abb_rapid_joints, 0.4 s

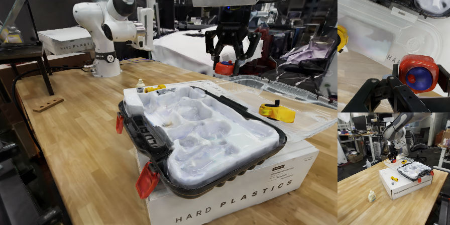R joints -18 34 3 -91 -2 124 -14, 665 -187 199, -2 -1 -100, 3 100 -1, 53. Camera 196 -368 330, 67 55 -50, 64 -77 0
MoveAbsJ [-18.2,34.0,3.1,-90.9,-2.4,124.4,-13.5], vmax, fine, tool0;
g_MoveTo 52.6;

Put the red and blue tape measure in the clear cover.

MoveAbsJ [-21.5,34.2,2.2,-93.1,-1.0,127.4,-15.6], vmax, fine, tool0;
g_MoveTo 12.8;
